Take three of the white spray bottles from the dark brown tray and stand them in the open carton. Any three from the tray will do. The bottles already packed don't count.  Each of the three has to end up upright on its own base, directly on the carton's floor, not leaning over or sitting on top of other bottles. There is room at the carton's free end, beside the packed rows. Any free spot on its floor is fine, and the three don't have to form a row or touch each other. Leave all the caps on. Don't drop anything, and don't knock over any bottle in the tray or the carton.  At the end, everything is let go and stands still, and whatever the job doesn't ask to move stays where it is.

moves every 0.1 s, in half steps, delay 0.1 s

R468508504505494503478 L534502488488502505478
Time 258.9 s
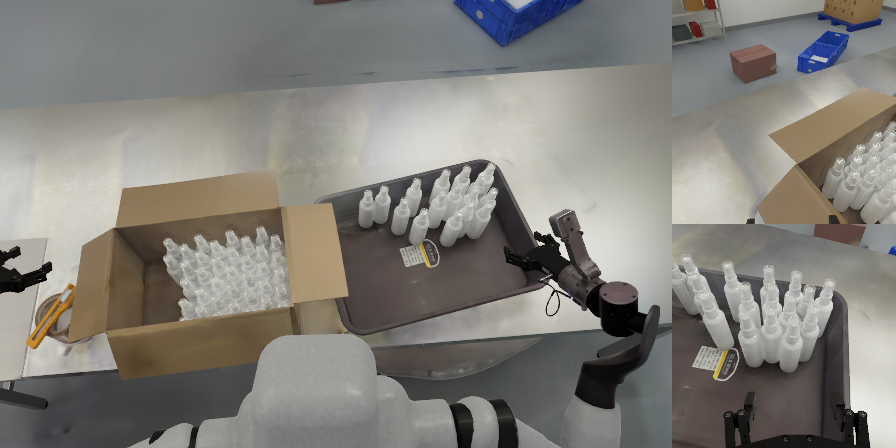C564 R598754361467558574590497543071e605757246 L357721340536555575591497459071e375700225

R434516506511488507478 L568504478476504512478
R392528512515482512486 L601502470468508519485
R370534516517482515500e448544487 L617504464464508522500
R358542522516486517500e437546488 L610502466466508520500
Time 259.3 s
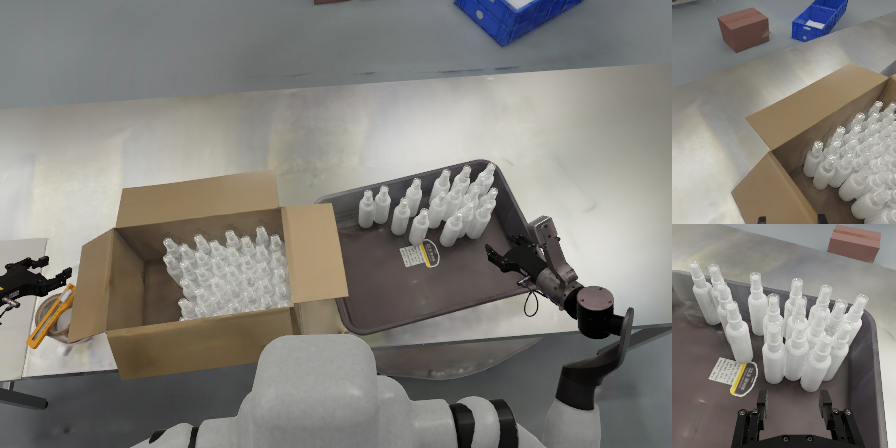C564 R584757363458550576587497550049e599763245 L371722335531571563590498457049e376697223

R362550525514492516500 L594502470470508519500
R378556535511506513500 L569502479478506515500
R396558542508516510500 L553504485485506511500
R426550539502524507500 L527504492493502504500e515460500
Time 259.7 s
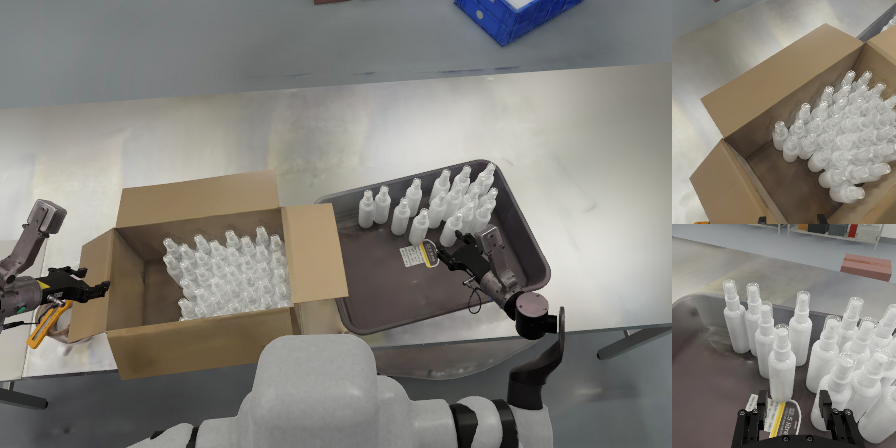C564 R560768370456538581588499548049e584773243 L388723330524585547589500454049e377692225

R456542536500530502500 L511502499e516462494
R477528527498524501500 L494502499
R483520518498518501500
R496510509498510500500
